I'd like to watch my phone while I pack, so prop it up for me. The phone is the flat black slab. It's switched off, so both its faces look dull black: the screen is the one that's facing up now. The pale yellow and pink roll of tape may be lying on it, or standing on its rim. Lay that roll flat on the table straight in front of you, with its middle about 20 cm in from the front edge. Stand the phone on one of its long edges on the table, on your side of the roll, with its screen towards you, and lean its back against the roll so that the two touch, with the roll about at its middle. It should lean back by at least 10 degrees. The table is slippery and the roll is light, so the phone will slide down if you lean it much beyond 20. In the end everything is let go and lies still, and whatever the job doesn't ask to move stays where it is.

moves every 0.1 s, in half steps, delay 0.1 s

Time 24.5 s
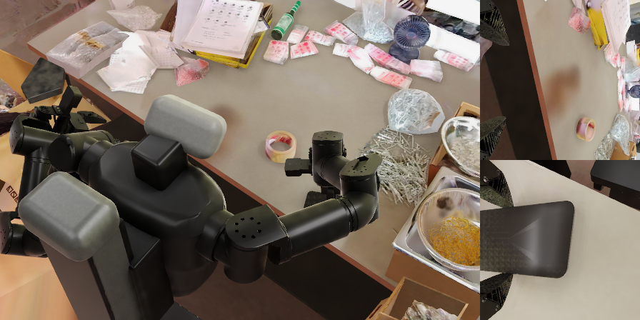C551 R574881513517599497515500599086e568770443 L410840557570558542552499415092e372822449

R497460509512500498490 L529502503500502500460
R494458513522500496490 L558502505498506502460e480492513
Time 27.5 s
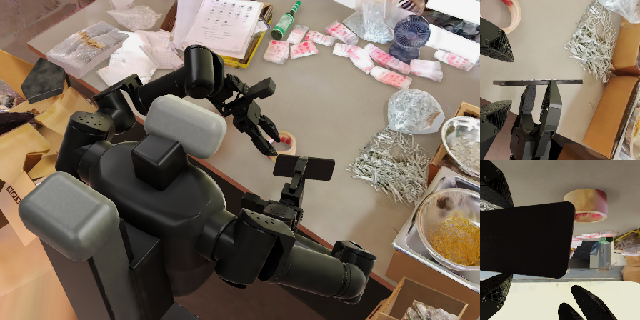C551 R551850534535510593502400510086e564806413 L531835534562576482482491402053e419797535

R505494503 L499502504
R505494503 L499500504
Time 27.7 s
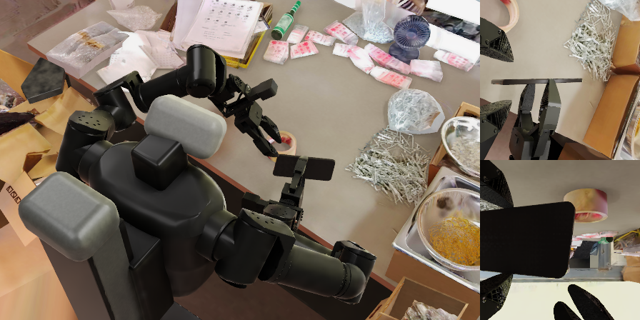C551 R551850534535510593502400510086e564806413 L532836534562576482482491402053e419795536

R503492504
R503492504
R503494504
R502494502
R502494502
R503494504
R503494504
R502494502
R502494502
R502494502
R502494502
R502496502
R502496502
R502496502
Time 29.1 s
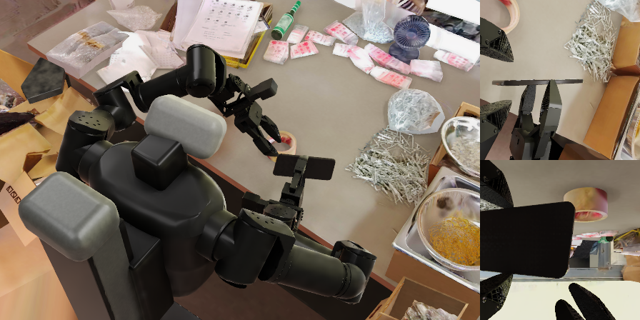C551 R552850535535509593501400509086e564806413 L532835534562576482482491402053e419795536

R502496502 L510516498500502500489
R502496502 L519532495500502500489
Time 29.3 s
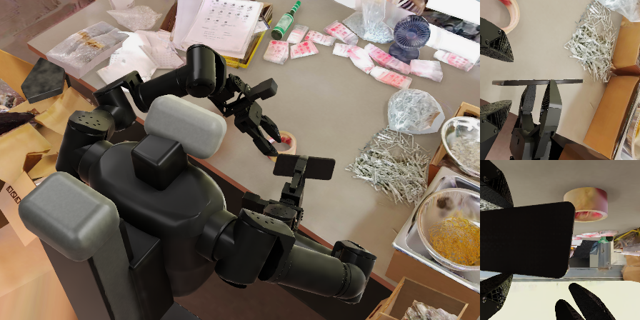C551 R552850535535509593501400509086e564805413 L532836534562576482482492402052e419795536

L522542488498502500483
L524540484498502500489
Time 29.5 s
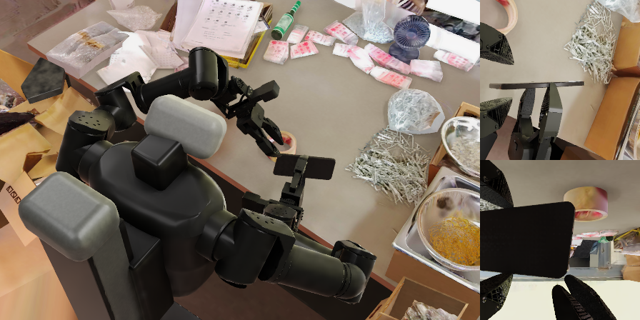C551 R552850535535509593501400509086e564805413 L534839535562576483482492402043e420796535

L522538486498502500493
L524534484e514500498
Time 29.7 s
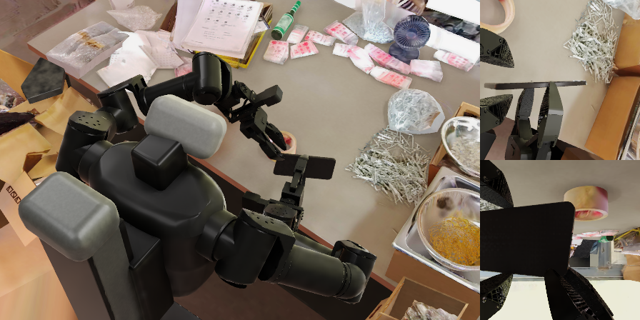C551 R552849535535509593501400509086e564805413 L536842534562576482482492402036e421797535

L514522488e508496501
L505510493
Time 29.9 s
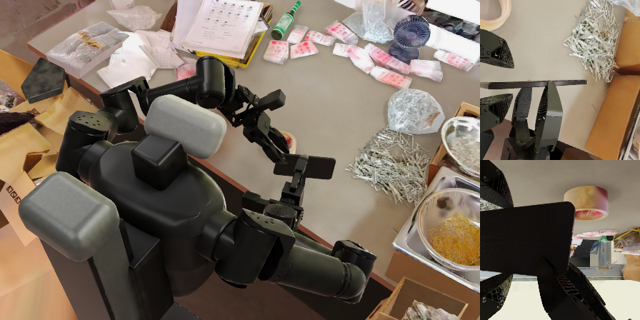C551 R552849535535509593501400509086e564805413 L538845533562576482481491402035e422797534

L504500497500500500465
L503500495500500500465
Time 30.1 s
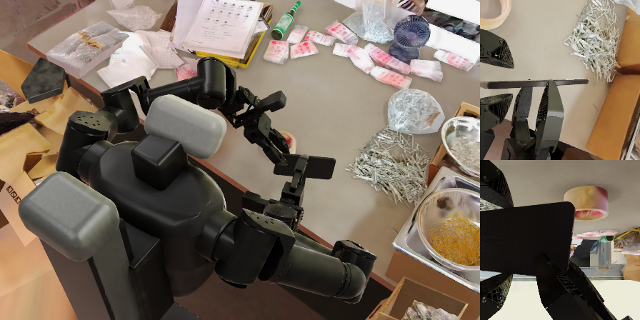C551 R552849535535509593501400509086e564805413 L538846533562576482481492402031e422797534

L503500493498500500474
L501500496498500500482
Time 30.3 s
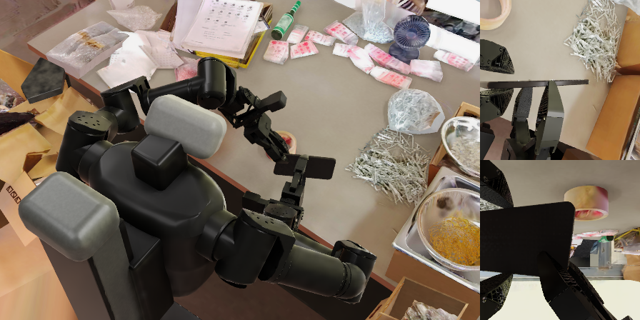C551 R552849535535509593501400509086e564805413 L538846533562576482482492402018e422797534

L501500496500502500482
L501500496500502500482
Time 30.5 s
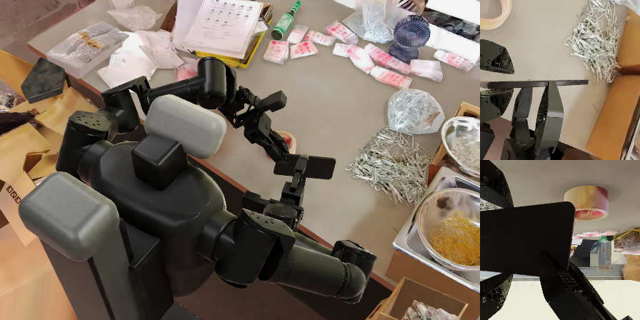C551 R552849535535509593501400509086e564805413 L538846533562576482482491402018e422797534

L503500495
L501502496
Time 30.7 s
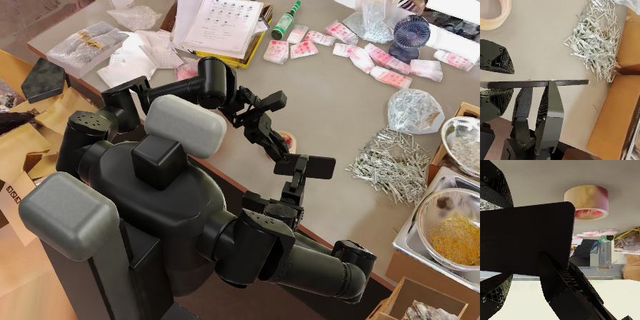C551 R552849535535509593501400509086e564805413 L538846533562577482481492402018e423797535

L501502496
L501502496
L501502496
L501502496
L501500496
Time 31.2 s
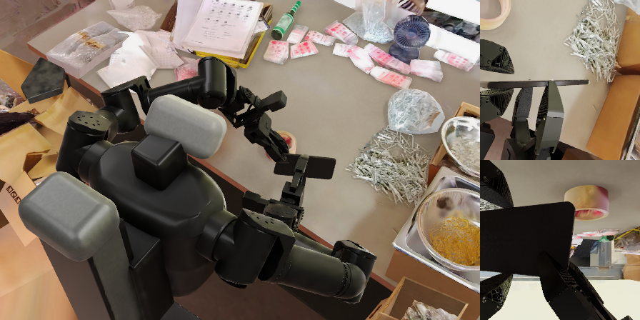C551 R552849535535509593501400509086e564805413 L538846533562576482481492402018e423797535

L501500496
L501500496
L501500496
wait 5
R500500500500500500514
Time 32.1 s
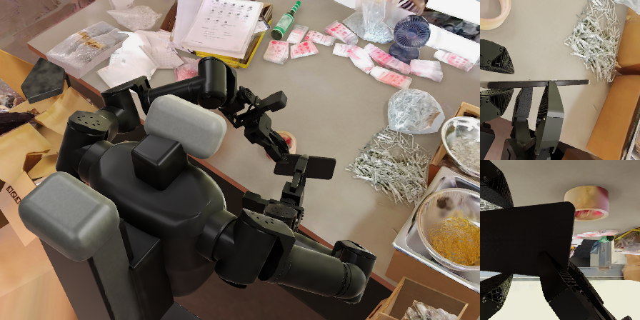C551 R552849535535509593501400509086e564805413 L538846533562577482481492402018e423797535

R500500500500500500507
R500500500500500500506
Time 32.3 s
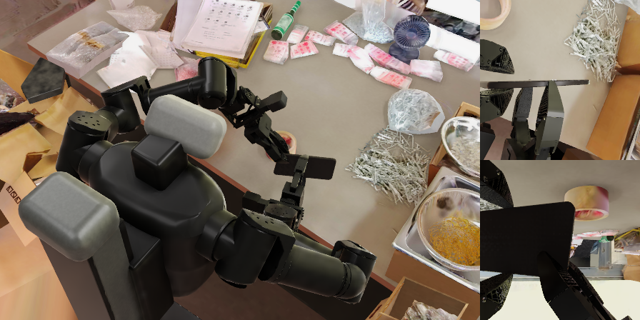C551 R552849535535509593501400509087e564805413 L538846532562577481481491402018e423797534

hold
L499498506
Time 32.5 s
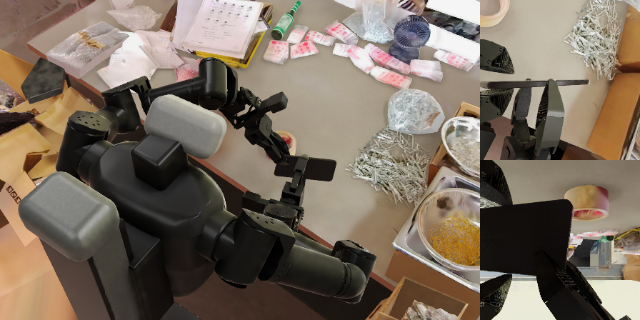C551 R552849535535509593501400509091e564805413 L539846532561577481481491402018e423797534

L499498506
L499498504
R495500483 L499498506
R490496463 L499500506
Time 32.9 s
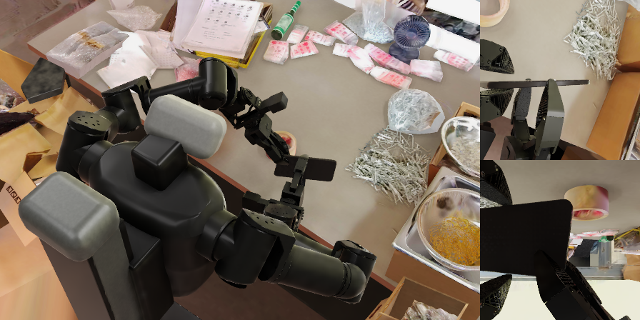C551 R552849534535508593501400509091e564805413 L539846531561576481480491402018e423797534

R501494443 L499500506
R512492435 L499500508
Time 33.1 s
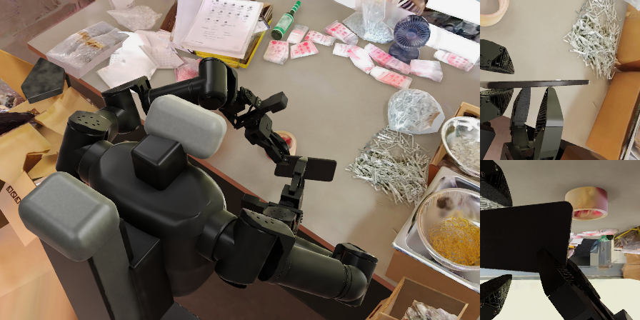C551 R551848530535508593501400508091e565805410 L539846531562576480480491402018e423797534

R532488422 L483508529500506500490
R540482412 L466516550500514500490
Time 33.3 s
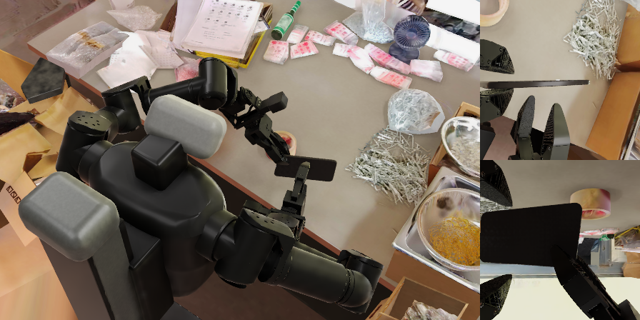C551 R553846524535508593501400508091e567802404 L539846531562576479479490403018e422796535

R527490445 L445528582502520502490
R509500480 L436532590501526504490
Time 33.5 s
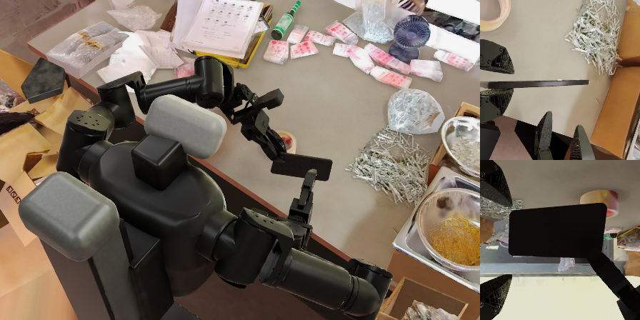C551 R557845516535508593501400508091e569798397 L535847536560575474472490405018e419793537

R498502498 L431536599501528504490
L433536598501528504490
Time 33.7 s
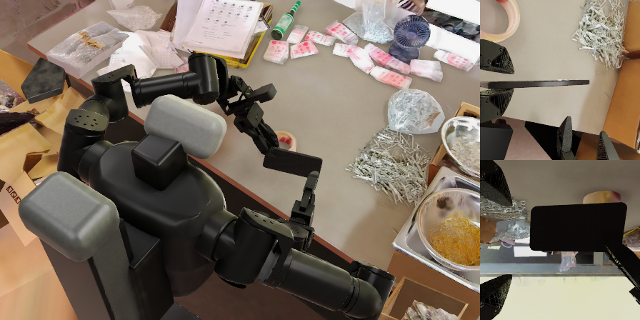C551 R557844515535508593501400509091e569798396 L529850543557575467461489409018e415789539

L438536591501524504490
L447536584500520502490
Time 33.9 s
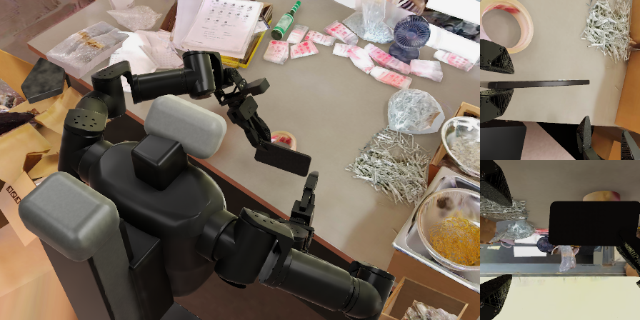C551 R557844515535508593501400509091e569798396 L523853552552576460451488414018e415787540

L468536564500514502490
L482540550500508502490
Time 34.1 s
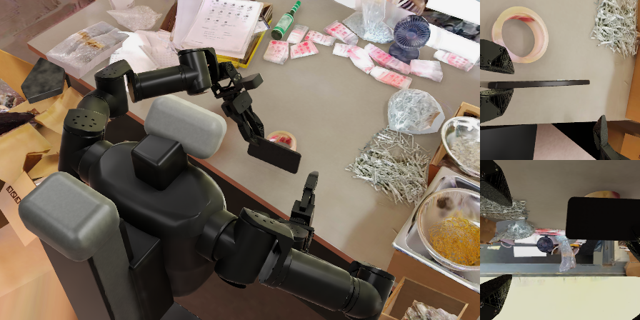C551 R557844515535508593501400509091e569798396 L518857559549576457445488417018e417787540

L497534531
L504532522
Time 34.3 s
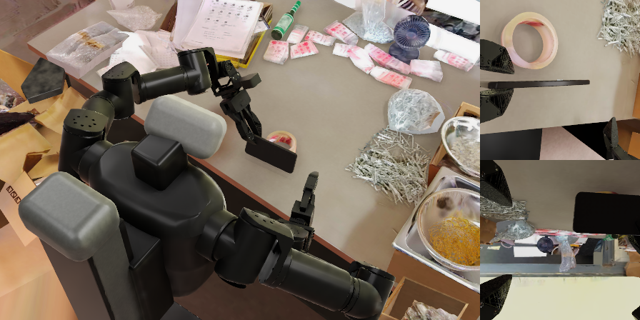C551 R557845515535509593501400509091e569798396 L517860563547576455442488419018e422788539

L504522512
L501516506
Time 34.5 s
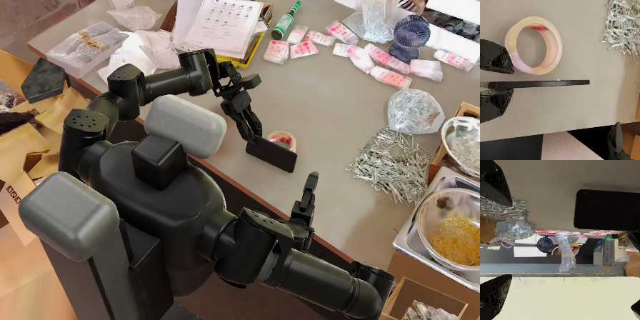C551 R557845515535509593501400509091e569798396 L517863565547576455442488419018e425789538

L499506504
hold
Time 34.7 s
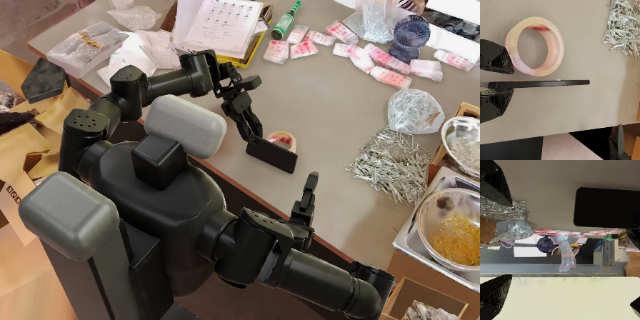C551 R557845515535509593501400509091e569798396 L517864565547576455443488419018e426789538

hold
hold
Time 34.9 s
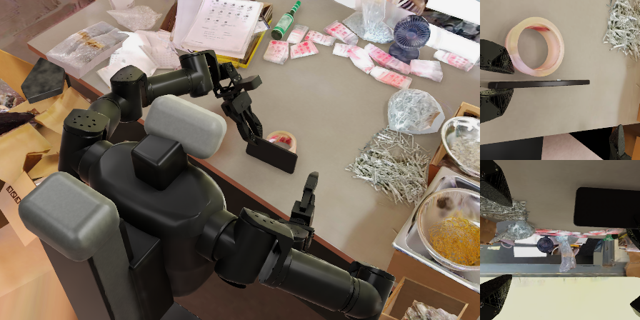C551 R557845515535509593501400509091e569798396 L517864565547576455443488419018e426789538

L498502502500500500514
L498502502500500500512
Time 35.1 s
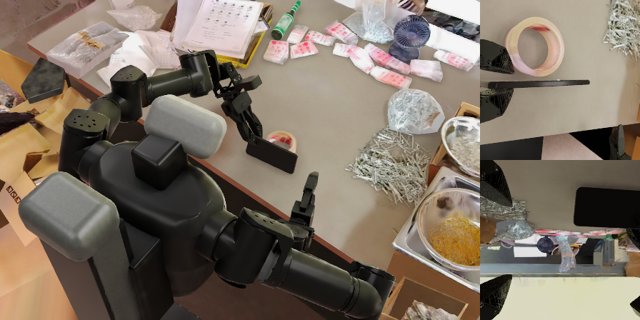C551 R557845515535509593501400509091e569798396 L517864565547576455443488419019e426789538

L498502502500500500510
hold
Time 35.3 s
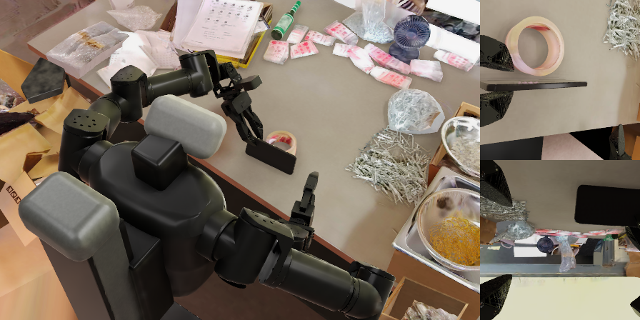C551 R557845515535509593501400509091e569798396 L517864565547576455442488419027e426789538

hold
hold
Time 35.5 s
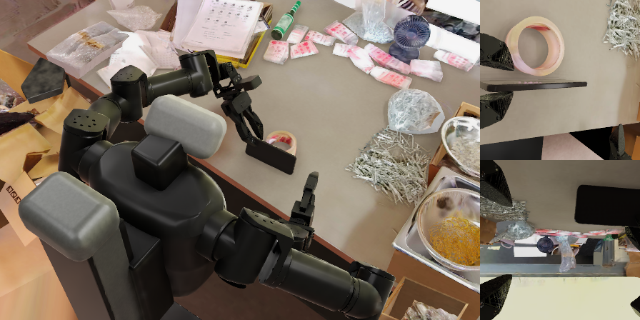C551 R557845515535509593501400509091e569798396 L517864565547576455442488419028e426789537

hold
L503500504
L506500509
L508500513
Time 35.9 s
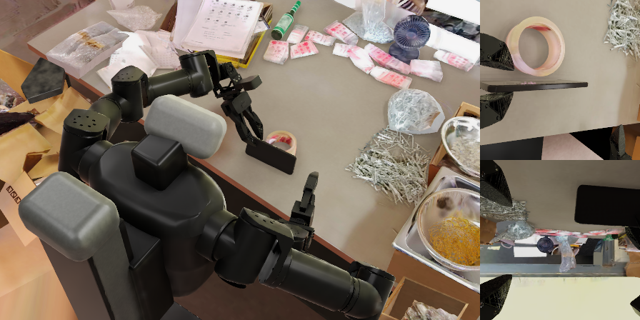C551 R557845515535509593501400509091e569798396 L517864565547576455442488419029e427789537

L510498514
L508498513
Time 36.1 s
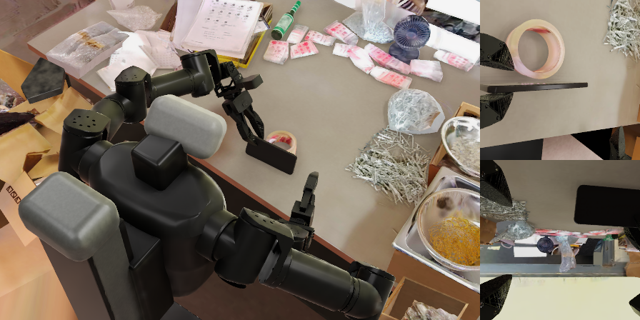C551 R557845515535509593501400509091e569798396 L518865567547576455442488419029e430789537

L509498515
L506498511
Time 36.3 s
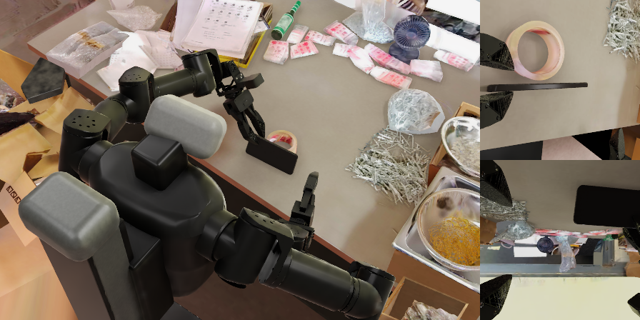C551 R557845515535509593501400509091e569798396 L519865567547576455442488419029e433789536

L503498506
hold
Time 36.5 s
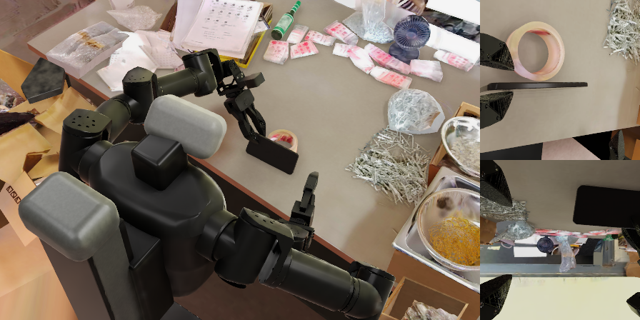C551 R557845515535509593501400509091e569798396 L520865568547576455442488419029e435788535

hold
L499498504
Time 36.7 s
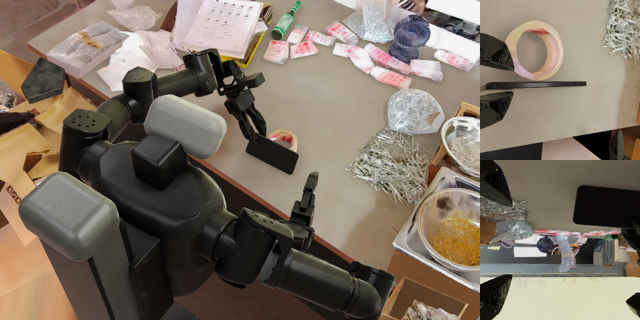C551 R557845515535509593501400509091e569798396 L520864568547576455442488419029e435788535

L499498504
L499498504
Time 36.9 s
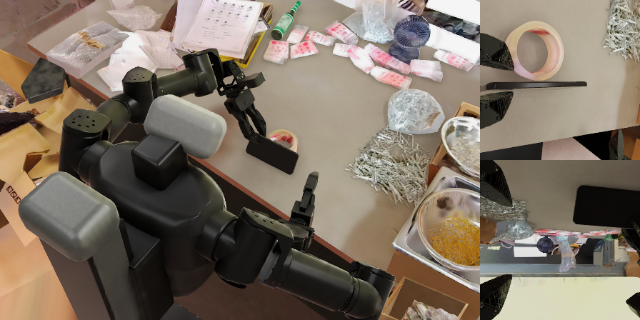C551 R557845515535509593501400509091e569798396 L520864568547576455442488419029e435788535

L499498504
L499498504
L499500504
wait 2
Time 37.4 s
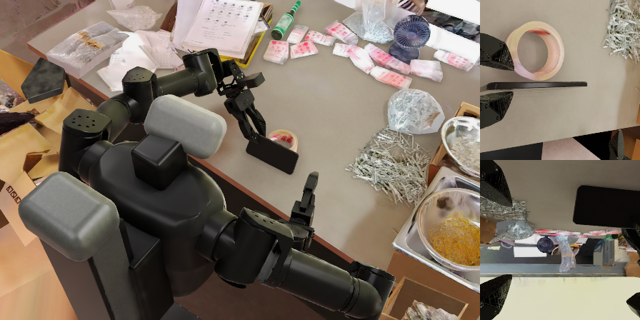C551 R557845515535509593501400509091e569798396 L520864568547576455442488419029e434788536

hold
hold
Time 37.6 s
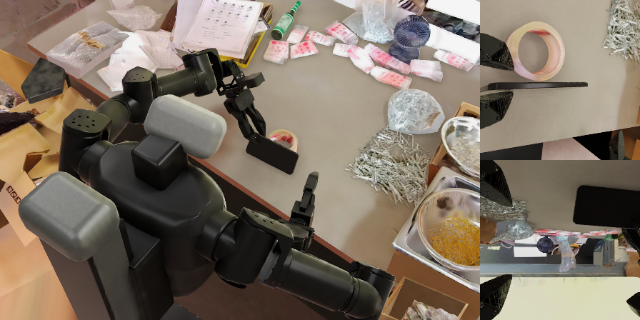C551 R557845515535509593501400509091e569798396 L519865568547576455442488419029e434788536

L502498502500500500513
L502498502500500500513
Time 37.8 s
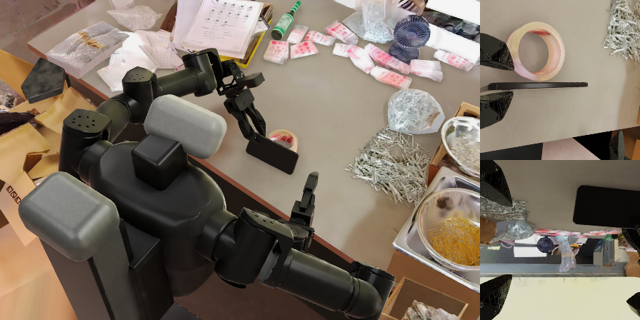C551 R557845515535509593501400509091e569798396 L519864568547576455443488419030e435788535

L502498500500500500510
hold
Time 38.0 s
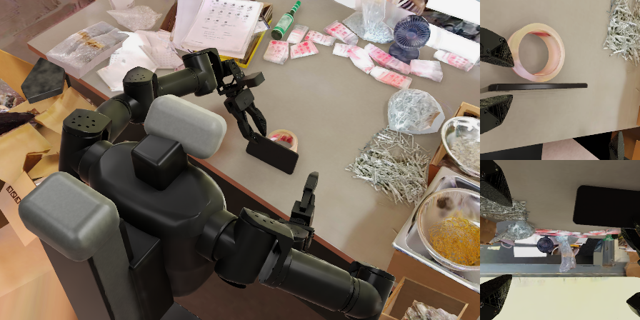C551 R557845515535509593501400509091e569798396 L520864569547576455443488419039e435788535

hold
hold
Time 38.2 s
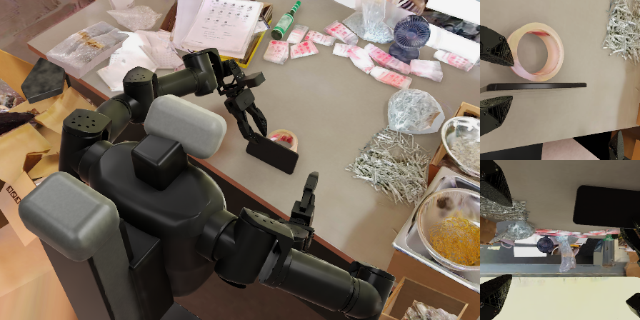C551 R557845515535509593501400509091e569798396 L520864568547576455442488419041e435788535

hold
L487482510500500500505
L475464518500500500505
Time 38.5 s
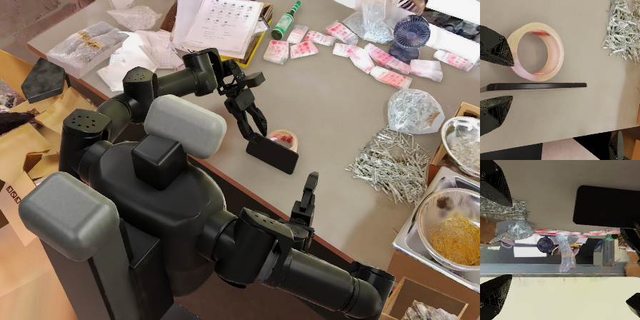C551 R557845515535509593501400509091e569798396 L519864569547576455442488419041e434788536

L462448516
L456444503
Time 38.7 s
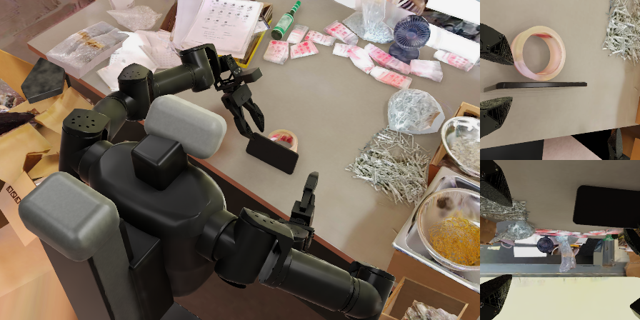C551 R557845515535509593501400509091e569798396 L516860570547576455443488419044e430786538

L445436485
L435432472
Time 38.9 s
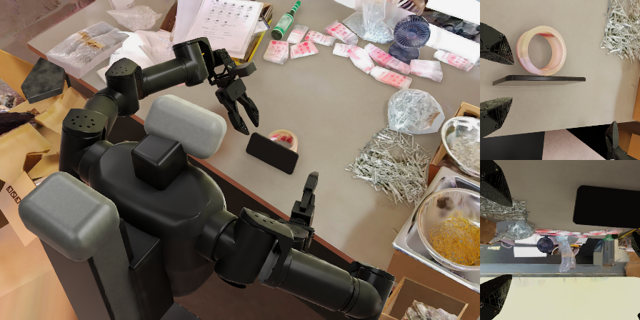C551 R557845515535509593501400509091e569798396 L512854570547576455443487419045e421785540

L458456479
L486484490
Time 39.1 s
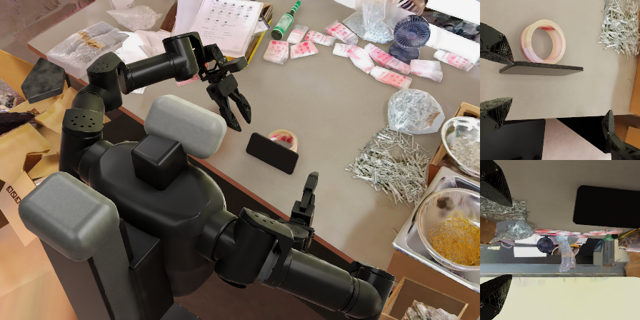C551 R557845515535509593501400509091e569798396 L506848568547576455443488419045e412783542

L501500494
hold
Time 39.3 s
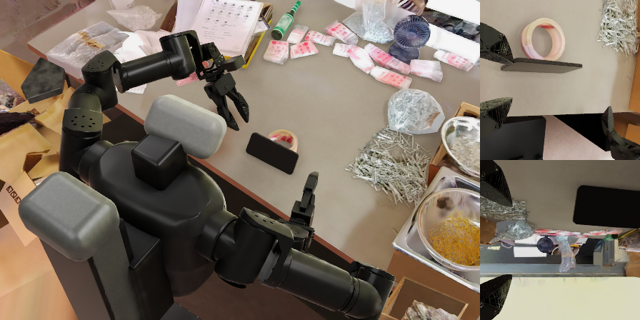C551 R557845515535509593501400509091e569798396 L505847567547576455443488419045e409782542

hold
hold
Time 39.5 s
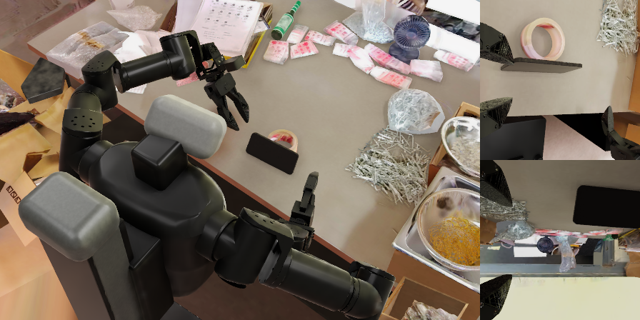C551 R557845515535509593501400509091e569798396 L505847567547576455442488419045e409782542

hold
hold
